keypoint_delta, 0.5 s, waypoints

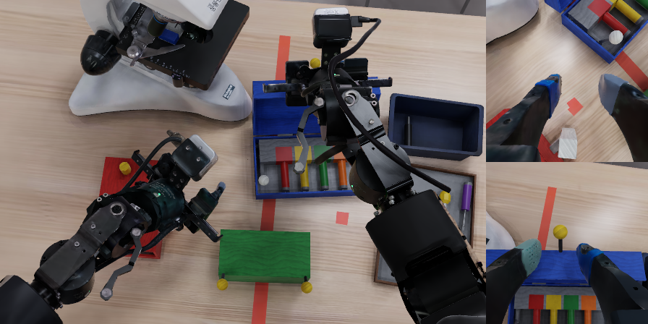R 107 735 417, -3 72 69, 100 0 5, 36. L -47 803 276, 52 67 53, 70 1 -71, 32. Camera 890, 0 94 35, 100 0 0

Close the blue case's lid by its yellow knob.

R499500500497501500506501500 L412500474462478568448479533
